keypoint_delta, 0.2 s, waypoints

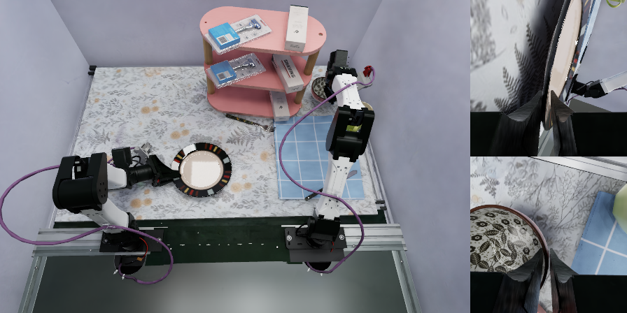R 413 901 727, 50 80 34, 28 22 -93, 7. L -191 952 411, 82 40 40, 35 -92 18, 9. Camera 970, 2 89 46, 100 -2 0

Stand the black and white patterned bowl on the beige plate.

R500479500502499499498497512 L500500501495511499501495501
